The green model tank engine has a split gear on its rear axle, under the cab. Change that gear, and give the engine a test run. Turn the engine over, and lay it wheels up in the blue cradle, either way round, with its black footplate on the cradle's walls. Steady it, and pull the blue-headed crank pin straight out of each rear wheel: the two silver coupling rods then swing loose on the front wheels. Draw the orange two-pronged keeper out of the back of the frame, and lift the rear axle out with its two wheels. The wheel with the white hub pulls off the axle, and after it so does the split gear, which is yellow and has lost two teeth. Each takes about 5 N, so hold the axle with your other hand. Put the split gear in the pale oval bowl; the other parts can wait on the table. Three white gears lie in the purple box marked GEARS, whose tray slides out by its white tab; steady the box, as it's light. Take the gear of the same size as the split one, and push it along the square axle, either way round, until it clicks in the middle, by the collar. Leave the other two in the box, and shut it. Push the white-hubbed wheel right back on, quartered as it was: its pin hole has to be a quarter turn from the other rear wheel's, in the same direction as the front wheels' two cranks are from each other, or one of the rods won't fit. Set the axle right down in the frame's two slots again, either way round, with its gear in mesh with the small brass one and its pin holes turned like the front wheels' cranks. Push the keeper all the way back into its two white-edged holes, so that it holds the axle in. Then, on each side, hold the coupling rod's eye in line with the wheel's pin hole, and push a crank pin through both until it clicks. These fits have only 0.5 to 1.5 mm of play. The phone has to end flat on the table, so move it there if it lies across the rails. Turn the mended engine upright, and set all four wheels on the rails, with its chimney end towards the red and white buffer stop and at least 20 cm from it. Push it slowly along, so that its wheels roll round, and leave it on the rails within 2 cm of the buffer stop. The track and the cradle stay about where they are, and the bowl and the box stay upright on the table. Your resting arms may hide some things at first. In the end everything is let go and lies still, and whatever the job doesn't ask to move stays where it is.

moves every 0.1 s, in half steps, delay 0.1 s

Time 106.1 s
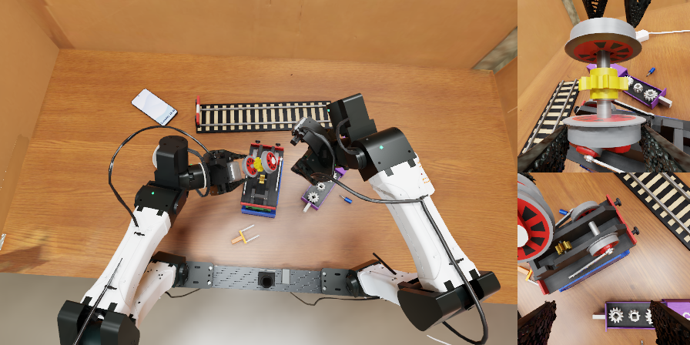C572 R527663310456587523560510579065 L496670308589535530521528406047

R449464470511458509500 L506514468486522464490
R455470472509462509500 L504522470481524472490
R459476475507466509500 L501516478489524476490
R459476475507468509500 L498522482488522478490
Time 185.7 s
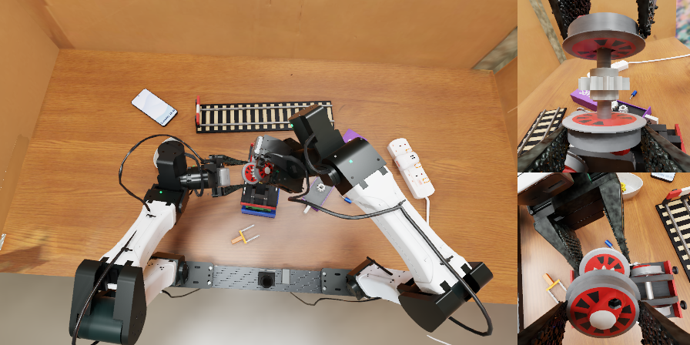C572 R505660301439578512523502597047 L498674305598514514510526404047

R502510504498502498519
R503510504498502496513
R503508504 L497510510498492504490
R503508504 L497510510498492504490
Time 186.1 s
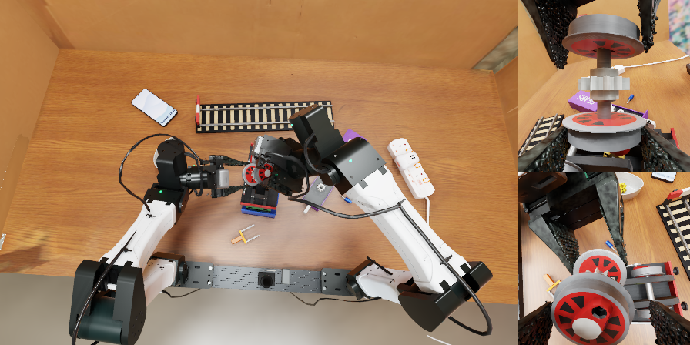C572 R505660301439578512523503597064 L498672303599512510506528404047

R503508504 L497510510498492504490
R503508504 L497510510498492504490
R503508504 L497510508498492504490
R503508504 L497508508498492504490
R503506504 L497508508498492504490
R516488500 L499508506498494504490
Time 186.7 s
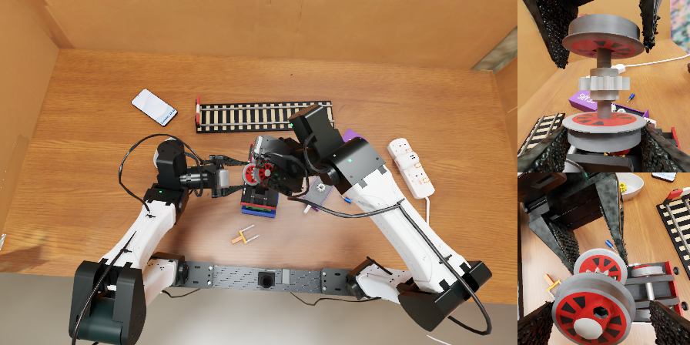C572 R505660301439578512523503597064 L498672304599512511507527404047

R531470496 L500508504
R546452489503506506500 L498510502500496518490
R556430491510514521500 L498512500500494534490
R559452477510518531500 L497498506523494543490
